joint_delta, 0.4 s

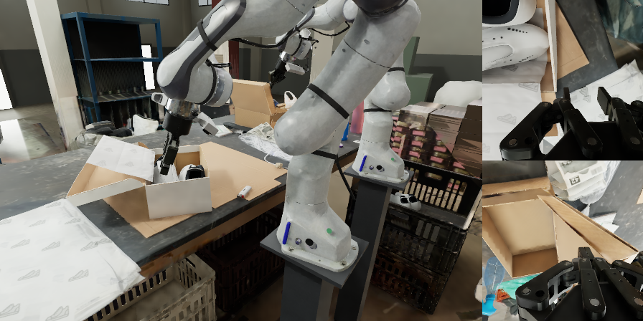R joints 38 8 -55 -120 37 147 -32, 640 -457 294, 48 10 -87, 16 97 19, 2. L joints 0 -29 30 -164 48 148 -64, 353 501 198, 20 28 -94, -80 59 0, 42. Camera -290 937 540, 58 -71 -39, -77 -64 1

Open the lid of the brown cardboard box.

R511455502472466514509499 L500500500500501500499499
